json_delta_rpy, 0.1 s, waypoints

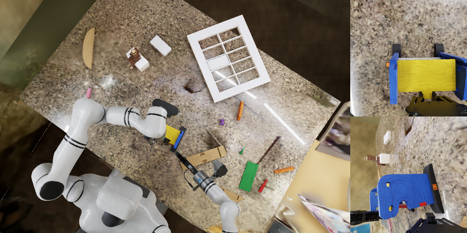R 260 -91 57, 24 83 -50, -13 -49 -86, 3. L 273 3 125, -17 -6 -98, 6 -100 5, 22. Camera 292 -54 1163, 10 5 -99, 48 -88 1

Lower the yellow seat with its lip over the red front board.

{"right": {"position": {"x": 0.3, "y": -0.7, "z": 0.4}, "rotation": {"roll": 0.3, "pitch": 0.2, "yaw": 0.6}, "grip": 0.06}, "left": {"position": {"x": -1.8, "y": -1.0, "z": -10.0}, "rotation": {"roll": 2.8, "pitch": 0.1, "yaw": -0.6}, "grip": 0.00}}
